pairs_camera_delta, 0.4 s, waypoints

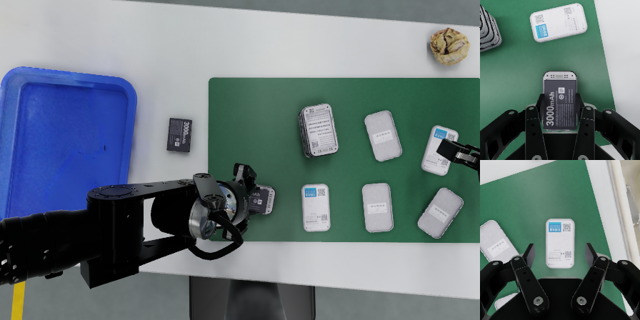R 434 -21 615, 11 -32 94, 95 30 -1, 75. L 25 82 644, 37 7 93, -18 98 -1, 47. Camera 695, -1 -1 -100

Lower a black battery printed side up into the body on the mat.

R: rotation rx=+0.0 ry=+0.0 rz=-0.1 grip=-1 | L: position x=-1 y=+0 z=+8 rotation rx=+0.0 ry=+0.0 rz=+0.1 grip=-11
